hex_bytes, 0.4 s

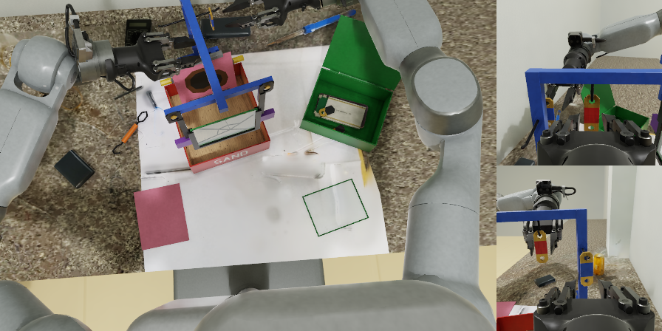R -40 768 515, -95 24 -17, -17 1 98, 36. L -96 739 422, 90 30 31, 33 -2 -94, 35. Camera 1044, 0 97 24, 100 0 0

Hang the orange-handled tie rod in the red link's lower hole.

80080080080080080097E7D97EE64880E7EF7F7984
